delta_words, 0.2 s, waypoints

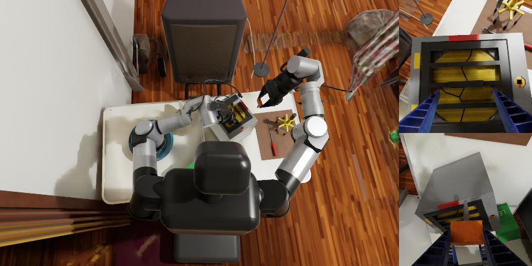R 292 1062 502, -34 94 -8, 25 0 -97, 44. L 150 1127 474, 50 80 33, 55 0 -83, 77. Camera 1403, -1 95 31, 100 1 0

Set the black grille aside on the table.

R right 0 tipaway 0 close 44 L right 7 down 15 away 6 tipaway 0 close 5
